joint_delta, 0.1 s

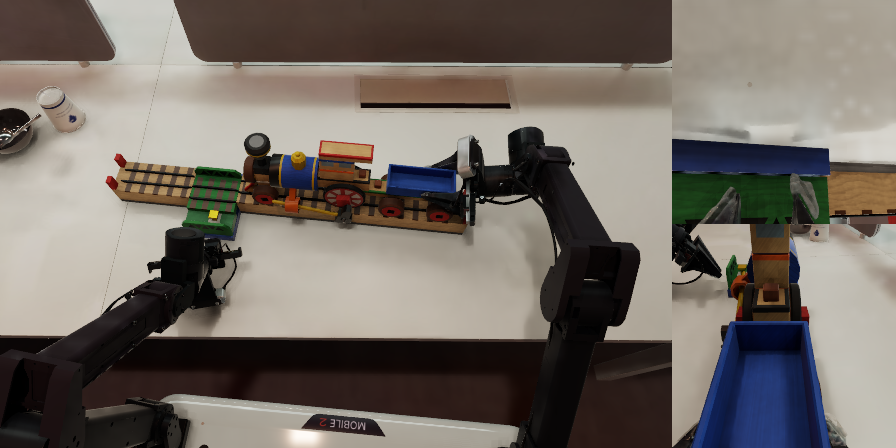R joints 1 133 110 -55 -76 -80, 474 -132 136, 4 97 -25, 100 -4 0, 52. L joints -6 79 31 4 -14 166, 352 306 42, 68 16 -71, -23 97 0, 26. Camera 15 5 878, 43 4 -90, 8 -100 0

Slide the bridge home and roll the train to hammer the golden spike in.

R500500500500500500459 L503512512510502504501
